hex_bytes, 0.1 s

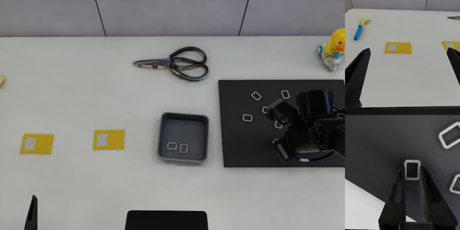R 269 832 312, -20 94 28, 82 1 57, 18. L -342 740 146, 1 3 100, 100 -4 -1, 96. Camera 855, 0 91 42, 100 0 0

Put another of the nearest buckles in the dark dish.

8357FE75A7FD7CF800FFF800800800800800800000
